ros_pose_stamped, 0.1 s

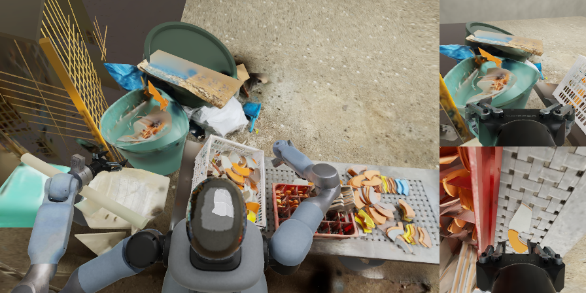R 516 -492 94, -9 -59 -80, 97 13 -21, 43. L 422 453 431, 77 -31 -56, -37 -93 0, 103. Camera -152 0 1447, 53 0 -85, 3 -100 2
right_pose: {position: {x: 0.5162, y: -0.4915, z: 0.0938}, orientation: {x: 0.598, y: 0.736, z: -0.274, w: 0.159}}
right_gripper: {position: 0.0426}
left_pose: {position: {x: 0.4219, y: 0.4525, z: 0.4315}, orientation: {x: 0.867, y: -0.168, z: 0.461, w: 0.092}}
left_gripper: {position: 0.1034}

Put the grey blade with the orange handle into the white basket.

right_pose: {position: {x: 0.5126, y: -0.5111, z: 0.0729}, orientation: {x: 0.604, y: 0.737, z: -0.261, w: 0.155}}
right_gripper: {position: 0.0432}
